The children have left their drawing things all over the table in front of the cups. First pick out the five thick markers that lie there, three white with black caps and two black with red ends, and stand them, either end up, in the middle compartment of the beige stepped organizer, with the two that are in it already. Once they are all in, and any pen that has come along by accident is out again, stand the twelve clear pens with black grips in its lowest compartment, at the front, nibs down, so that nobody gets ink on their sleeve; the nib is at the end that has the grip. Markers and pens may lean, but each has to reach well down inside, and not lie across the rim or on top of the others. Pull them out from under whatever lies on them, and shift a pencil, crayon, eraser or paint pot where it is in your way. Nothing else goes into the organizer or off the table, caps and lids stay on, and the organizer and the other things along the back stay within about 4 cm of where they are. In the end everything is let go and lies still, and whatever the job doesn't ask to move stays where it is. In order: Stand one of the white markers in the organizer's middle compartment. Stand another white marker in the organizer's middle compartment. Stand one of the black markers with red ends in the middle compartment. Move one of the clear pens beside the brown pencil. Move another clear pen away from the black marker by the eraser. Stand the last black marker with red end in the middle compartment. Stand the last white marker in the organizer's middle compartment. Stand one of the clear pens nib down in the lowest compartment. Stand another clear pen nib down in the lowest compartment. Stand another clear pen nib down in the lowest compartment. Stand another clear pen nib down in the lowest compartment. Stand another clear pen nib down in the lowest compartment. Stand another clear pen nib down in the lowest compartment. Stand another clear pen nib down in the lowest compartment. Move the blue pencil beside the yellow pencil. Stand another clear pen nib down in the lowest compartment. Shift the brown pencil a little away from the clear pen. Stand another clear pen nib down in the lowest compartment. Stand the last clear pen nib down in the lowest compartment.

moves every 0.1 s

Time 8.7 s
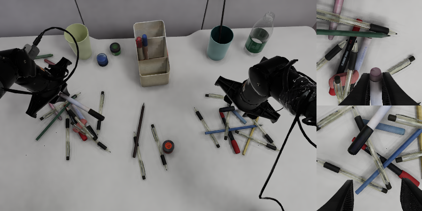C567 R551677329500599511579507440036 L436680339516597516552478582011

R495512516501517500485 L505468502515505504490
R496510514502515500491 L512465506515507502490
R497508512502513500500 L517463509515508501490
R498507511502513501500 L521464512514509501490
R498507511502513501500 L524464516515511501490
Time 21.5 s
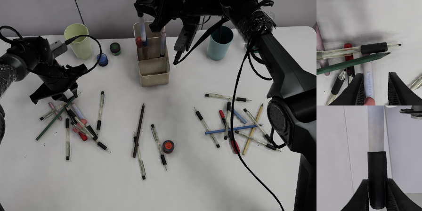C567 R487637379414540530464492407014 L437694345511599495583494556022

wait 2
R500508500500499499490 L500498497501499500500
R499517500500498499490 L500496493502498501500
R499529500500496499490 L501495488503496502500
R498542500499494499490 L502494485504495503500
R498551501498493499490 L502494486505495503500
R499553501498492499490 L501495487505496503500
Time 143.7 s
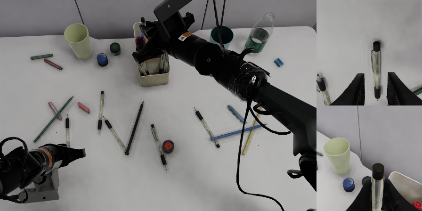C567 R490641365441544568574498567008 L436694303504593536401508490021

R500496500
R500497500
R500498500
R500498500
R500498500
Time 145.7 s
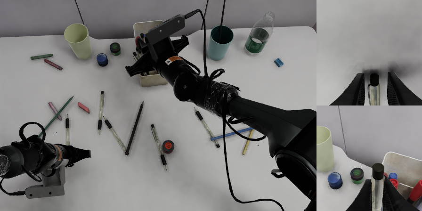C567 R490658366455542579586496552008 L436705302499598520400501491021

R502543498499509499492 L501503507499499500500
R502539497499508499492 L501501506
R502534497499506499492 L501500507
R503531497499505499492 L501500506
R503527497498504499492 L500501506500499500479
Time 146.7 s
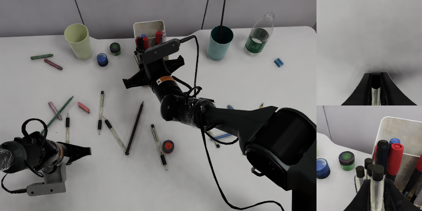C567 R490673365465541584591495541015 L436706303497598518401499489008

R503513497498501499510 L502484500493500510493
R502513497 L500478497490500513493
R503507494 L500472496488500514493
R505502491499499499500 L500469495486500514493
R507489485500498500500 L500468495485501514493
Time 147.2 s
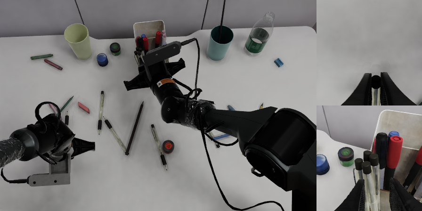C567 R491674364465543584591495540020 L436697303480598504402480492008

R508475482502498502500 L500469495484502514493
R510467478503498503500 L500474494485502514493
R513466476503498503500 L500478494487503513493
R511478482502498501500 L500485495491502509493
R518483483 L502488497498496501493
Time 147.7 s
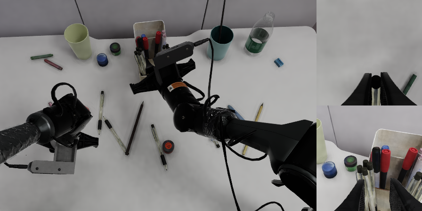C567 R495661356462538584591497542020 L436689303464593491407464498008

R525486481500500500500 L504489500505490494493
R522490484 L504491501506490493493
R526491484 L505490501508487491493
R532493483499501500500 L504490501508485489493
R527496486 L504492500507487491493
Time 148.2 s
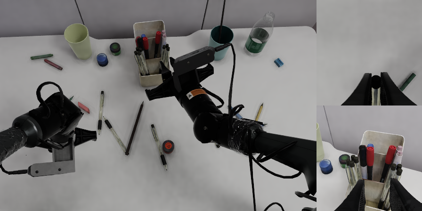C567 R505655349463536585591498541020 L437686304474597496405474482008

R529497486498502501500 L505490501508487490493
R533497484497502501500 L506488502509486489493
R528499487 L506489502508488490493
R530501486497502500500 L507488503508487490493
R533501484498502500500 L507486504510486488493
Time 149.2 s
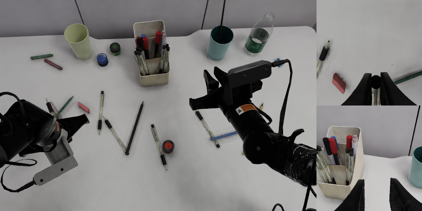C567 R530650340469536588595503532020 L441678307496599514412504452008

R534504485498505501500 L511482508510487487493
R528505488498504500500 L509485506508489489493
R529505488498504501500 L512482508509488487493
R532505486498505501500 L514479510510486485493
R536506485498507502500 L517474514511484482493
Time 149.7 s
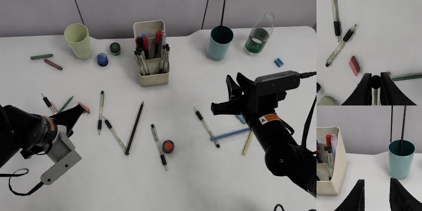C567 R544649336476535591597506524020 L445671310509595529424525440008

R535506485497507502500 L519472516511484480493
R533507486497507501500 L521470518511484479493
R530507487497506501500 L523468521511484479493
R527507488497506501500 L526466524510484478493
R525507489497506502500 L528463527510485477493
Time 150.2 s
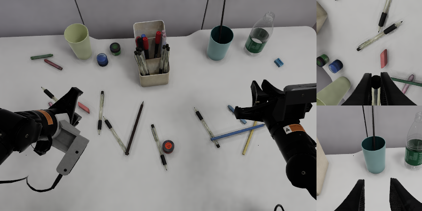C567 R557648332485534593599509513020 L452663318523587544447549431008

R522508489497505502500 L531462529509486476493
R520508490497505502500 L533462529508487476493
R513508492497503501500 L526471522506490482493
R511507493497503500500 L526473522504491482493
R512507493497503500500 L528473525504490481493
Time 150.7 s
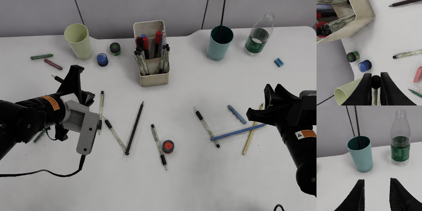C567 R564648329491534593599512506020 L462654327535576555472565429008

R511508493497502500500 L526474523504491483493
R511508493496502501500 L528473525503491482493
R510508493496502501500 L530472527502491481493
R508508494496502501500 L528473525502492482493
R508507494496503501500 L530473526502491481493
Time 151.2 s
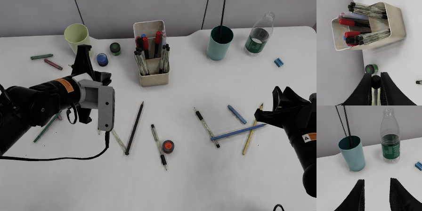C567 R569648328494536593599513501020 L472647337543567561494569428008

R509507494496503501500 L531473528502491480493
R508508494496502500500 L528476525501492482493
R509507495496502501500 L528475527501491480493
R509507495496502501500 L531475528500489478493
R506506495497502501500 L524478522500491482493
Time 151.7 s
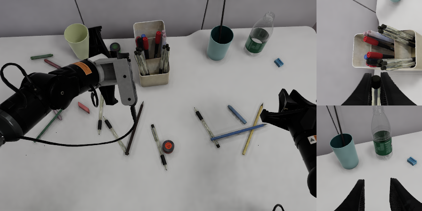C567 R572649327497538593599515497020 L483643347549557566518568429008

R506505495497502501500 L523479521499490481493
R507505495496502501500 L524478523499490479493
R508506495495502501500 L527478525498488476493
R507505496495502501500 L526478525498487474493
R507503497495502501500 L523480522497486474493
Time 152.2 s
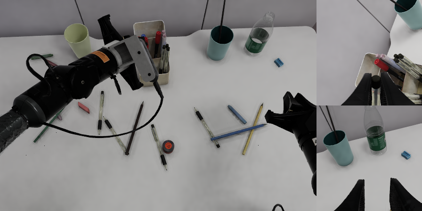C567 R575650325500541591598517492020 L492640356552547572545557431008

R507502497495502501500 L521481521496486474493
R504502497496501501500 L519481519496486474493
R502502498 L517482518496486475493
L511483513498490482493
L509484511498491482493
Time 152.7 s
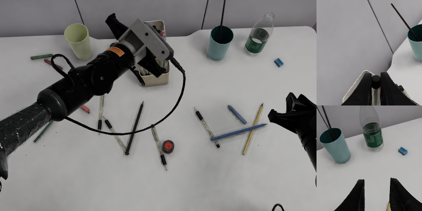C567 R577650325501544590598518491020 L499639362550538578569537437008

L509484510498491482493
L508484509498491483493
L508484508499492485493
L507484508499492484493
L506485508498491484493
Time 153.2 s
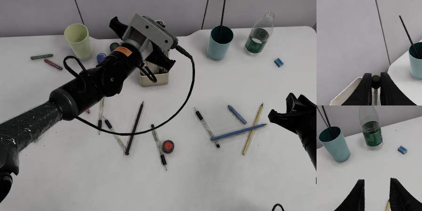C567 R577650324501545589598517491020 L502639365548533581581520445008

L506485508498490482493
L507485508497489480493
L505485507498491484493
L503485505500494489493
L501485503501497494493
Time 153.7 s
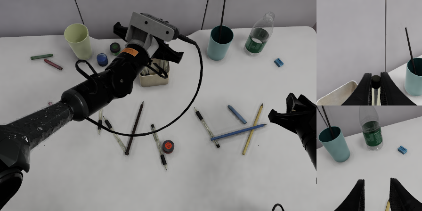C567 R577650324501545589598517491020 L503639367544530585588504453008

L501485502502498495493
L501486502502499496493
L501486502502499497493
L501488501502499498493
L500491501
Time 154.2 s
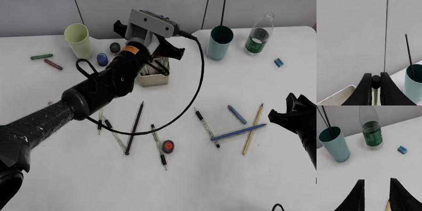C567 R577650324501545589598517491020 L504637368543528586589502455008

L499495500
L499497500
L499497500
L499498500
L499498500
hold
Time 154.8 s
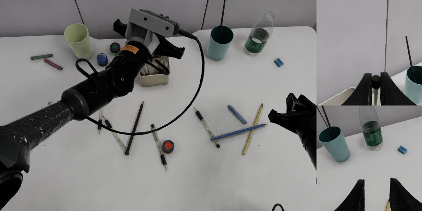C567 R577650324501545589598518491020 L504636368543527586589502455008

hold
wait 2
R494505500498499503500 L500509500499499500493
R489510500496498505500 L501518501499497500493
R483519499492497509500 L501532501499494500493
R480525499488497512500 L502547500498492502493
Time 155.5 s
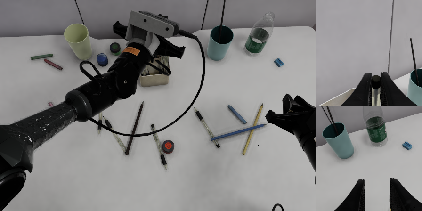C567 R574653324497548588597522491020 L503638369539525589591501459008

R480531498485499513500 L503556499498492502493
R481532498484500514500 L503556499498492502493
R483530498484502513500 L501553498498492501493
R484529499484503512500 L502549497499493501493
R486528499484504511500 L502544496499494501493
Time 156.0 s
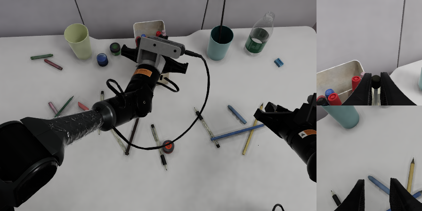C567 R568665324489565575592536483020 L504657369528526592595503470008

R487528498484505510500 L501540495499495501493
R489527498484505510500 L501534495499497501493
R490526497484506509500 L500531496499497500493
R490524498485507509500 L500527496
R490524497484508510500 L501524496
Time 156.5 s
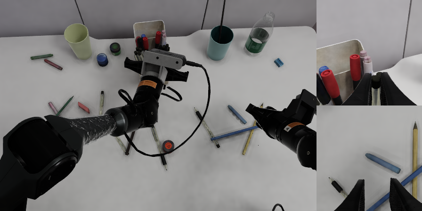C567 R565674323486577562585542467020 L504666368523526594597503475008

R492523497485509509500 L501521495499499501493
R492522497485509508500 L502520495
R492521497485511508500 L502517495499500502514
R493520496485511507500 L501514496498500501514
R494519496485511506500 L500512497498500501510
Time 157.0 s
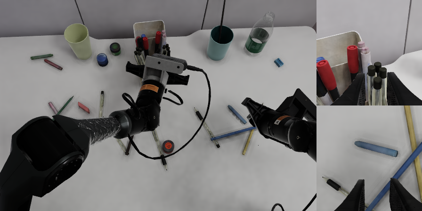C567 R562682323485588546572541444020 L504670367522525594597504476020

R494519496485511506500 L500510497
R494518496486512505500 L498503492499501501500
R494517495486513504500 L497497487
R495515495487513503500 L495486478499503499500
R496513495488512503500 L494474473499504497500
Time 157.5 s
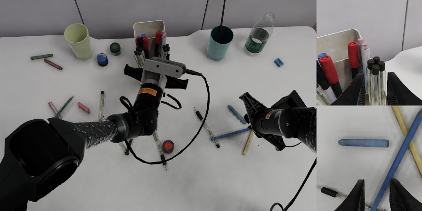C567 R561688323487594533557534425021 L503668363524526594597504474021

R497511495490509502500 L493474474499504496500
R497511495490510502500 L495487470493507495500
R497512494489512501500 L495502464486510493500
R497512494488515501500 L497516460480512493500
R497512494488516500500 L498524460478511493500
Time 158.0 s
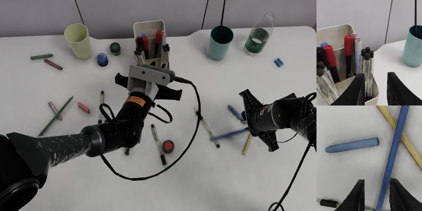C567 R560691323490597523542525413021 L501662350535534587594490466021

R497512494489516499500 L498529464477509494500
R498511494489516498500 L496531468476507495500
R499508493492511498500 L496531471475505496500
R499506493494505499500 L496531473475504496500
R499504494496501499500 L496530475474503497500
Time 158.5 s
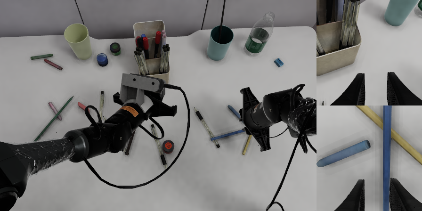C567 R560694323495599516526517405021 L501672339545555570589470466021

R499504495 L495530477474502497500
R499503495 L495529478474500499500
R499503495 L495526480474498500500
R499503495 L496523483475498501500
R499502497 L497522485475496501500
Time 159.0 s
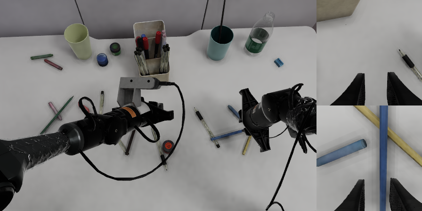C567 R560694322496599514527515405021 L499681331547574549588458479021

R499501498 L497522486475494503500
L496523486474493505500
L494523487475493509500
L493521488477493510500
L493520489478492512500
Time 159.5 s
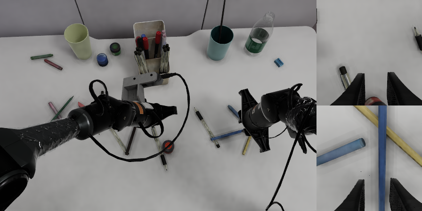C567 R560694322496599513527514405021 L500688327539588527591460502021

L493518490481492513500
L493514492486493511500
L493512491487493512500
L494512491487492514500
L494511492489494513500
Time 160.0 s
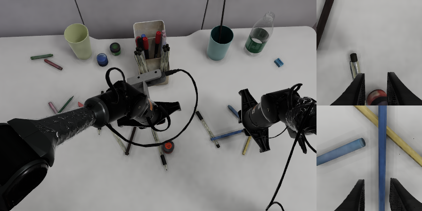C567 R559694322496599513527514405021 L499691325524596513595474519021

L493511492490492515500
L493511492490491518500
L493509493493493514500
L492507494495496509500
L493505495497499505500
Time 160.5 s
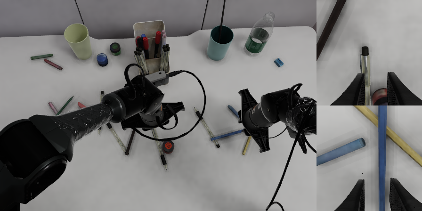C567 R559694322496599513527514405021 L498694323509599506595489529021

L495504497498500504500
L495503498499500503500
L495504498499500503500
L496503497
L497503497
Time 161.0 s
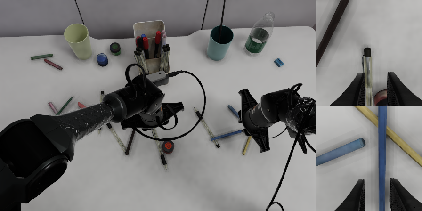C567 R559694322496599513527514405021 L498694323508600506595491529021

L498502498
hold
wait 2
R501509499497500500500 L499509499498500502500
R501518498494500499500 L499518499497500503500
R500523499492500499500 L499523500496500504500
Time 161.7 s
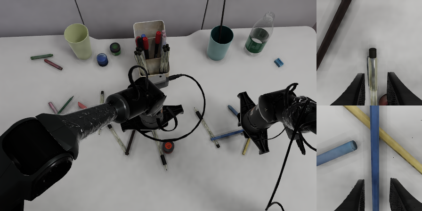C567 R560698320497600508527508404021 L497698322504600503596495529021

R499522502493500499500 L500522501497500504500
R499516505495500500500 L501517502498500502500
R499512506497500500500 L501513503499500501500
R499509506 L501509503499499501500
R499507505499500500500 L502507504
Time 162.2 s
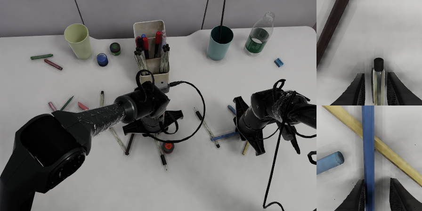C567 R560705319499600499528500404021 L497706322500600499596500528021

R499504506 L502504504
R499502508 L501502504
R499500507501500501479 L501501504500500499480
R499500507501500501479 L501501504500500500480
R499500507501500501492 L500501503500500500493
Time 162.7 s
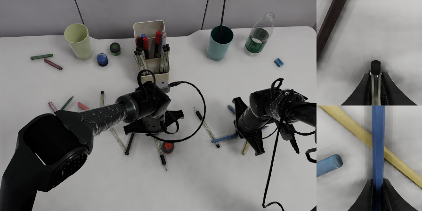C567 R560706319499600498528498404006 L497706322500600499596501529008

R499500507501500501494 L500501503500500500493
R500496504503500501494 L499496504502500499493
R501492501504500501494 L499490505504500498493
R507486490506500501494 L498480506510500495493
R512481479507500501494 L498471506515500492493
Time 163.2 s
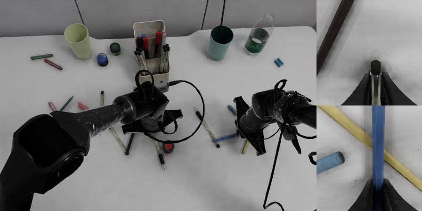C567 R561704318498600501529502404006 L496704322501600503596498528008

R517487469506500500494 L501470506517500488493
R520494465505500499494 L504472505517501487493
R517499472503500499494 L504479504513502489493
R514503478501500499494 L504480503513502489493
R512507482499500499494 L504479502514503487493
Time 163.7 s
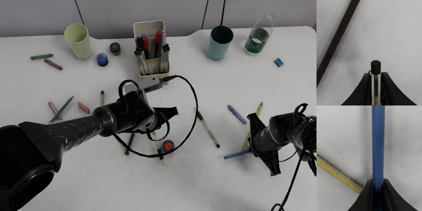C567 R567703306499600503528504404006 L495695324514596522595480525008

R510509486498500499494 L504479501514504486493
R507510490497500499494 L505479501514504485493
R504510494497499499494 L505472504513505486493
R503510496497499499494 L504465507512505487493
R503506498 L504460511513506488493
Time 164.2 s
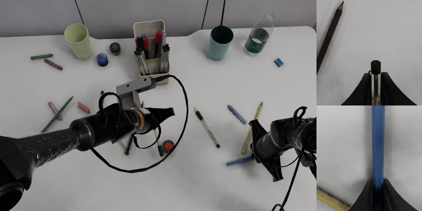C567 R569706303500600499527499404006 L496686325531588537591462513008

R502503499 L503458513513506488493
R502501500500500500514 L503459514513505488493
R502501500501500500511 L503459515513504489493
R502501499500500500507 L503459517514503489493
R502501498 L503459518515503490493
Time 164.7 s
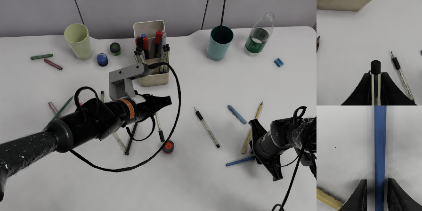C567 R569706303499600500528500404017 L497671331545575548586449499008

R502492498504500500500 L502460520516502491493
R502484499508500500500 L502460522516501491493
R501470500516500501500 L502460523516501492493
R500461502521500502500 L503460525517501493493
R497469503520493501500 L504459526518501494493
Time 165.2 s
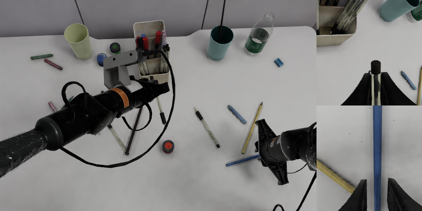C567 R570697303498599516528516405017 L498660339551562559582444488008

R494481503516486500500 L504459527519501494493
R490489505514480499500 L504461526520501496493
R488491506514478498500 L503464525520500497493
R485492507513477498500 L503468524519499498493
R484493507512477498500 L502472524517497498493
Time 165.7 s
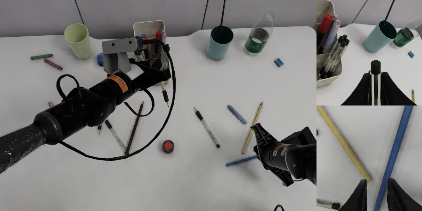C567 R567694304493595531552530420017 L499649348554546570580447473008

R483494507512477497500 L501475523516497499493
R482494507511477497500 L500476523516497500493
R482495506511477496500 L500478522516496501493
R482495507511477496500 L499479521516496502493
R482495506511478496500 L499481519515495503493
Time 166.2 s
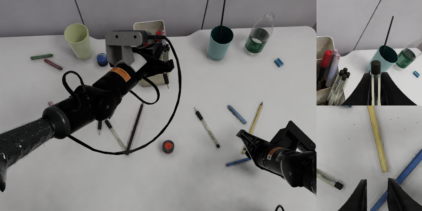C567 R560693305486591539576535445017 L500644355551535579583456465008

R483496507511477495500 L499481518515495503493
R483497506511478494500 L500482516515495504493
R483498506510477494500 L500483515514494504493
R483498505510477494500 L501484513514494505493
R484498505510477493500 L500485513513494505493
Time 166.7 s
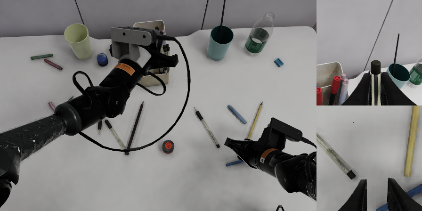C567 R555693307481587544590534472017 L501641361545526585587468463008

R484499505511477492500 L499486512513493506493
R485499505511477492500 L499487512512493507493
R485498504511477491505 L499488511512492507493
R486498504511479491505 L498489510512492508493
R487498504512480491500 L498490509511491508493
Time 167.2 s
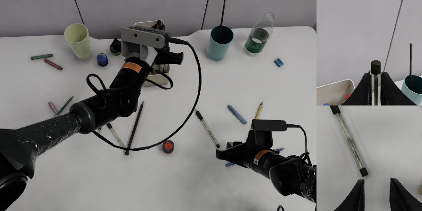C567 R549693308475584549597524509021 L501640365536518592593486467008

R488498504512481491500 L497490509510491508493
R491497503509486494500 L497491506507493505493
R492497503509486494500 L497491506507493506493
R491498503509485492500 L497491506508492507493
R490498503511481490500 L497491504506493505493
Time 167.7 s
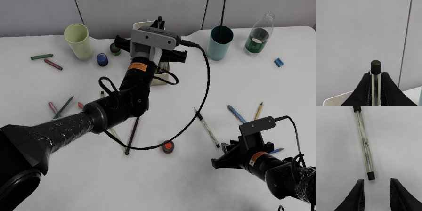C567 R546694308472581552594511533021 L501640368527514595596500473008

R490497504513480489500 L497492502504495503493
R493497503509487493500 L497492501503497500493
R496497502506493497500 L497492501502498499493
R498497501503498500500 L498492501502498498493
R498497501 L498492501502498498493
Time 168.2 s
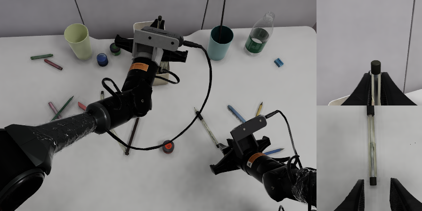C567 R544694309471579555588501547021 L501639368524513596597503475008

R498497501 L498493501
R498497501 L499495500
R498497501 L499498500
R498498501
hold
